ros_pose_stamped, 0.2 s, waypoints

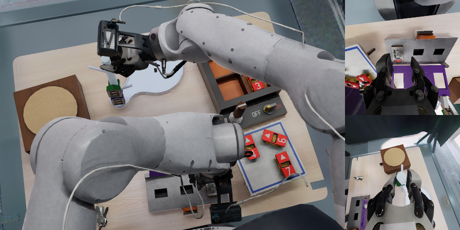R 550 112 243, 17 85 -50, 98 -19 0, 22. L 245 -80 79, -20 1 -98, 7 100 0, 47. Camera 128 39 1029, 32 -7 -95, -21 -98 0
right_pose: {position: {x: 0.5499, y: 0.1122, z: 0.2429}, orientation: {x: -0.668, y: -0.552, z: -0.386, w: 0.316}}
right_gripper: {position: 0.0216}
left_pose: {position: {x: 0.2452, y: -0.0797, z: 0.0792}, orientation: {x: -0.035, y: -0.994, z: -0.003, w: 0.100}}
left_gripper: {position: 0.0467}

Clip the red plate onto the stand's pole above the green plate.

right_pose: {position: {x: 0.5511, y: 0.1124, z: 0.2449}, orientation: {x: -0.668, y: -0.552, z: -0.387, w: 0.317}}
right_gripper: {position: 0.0000}
left_pose: {position: {x: 0.2437, y: -0.0848, z: 0.0718}, orientation: {x: -0.036, y: -0.993, z: -0.004, w: 0.113}}
left_gripper: {position: 0.0469}
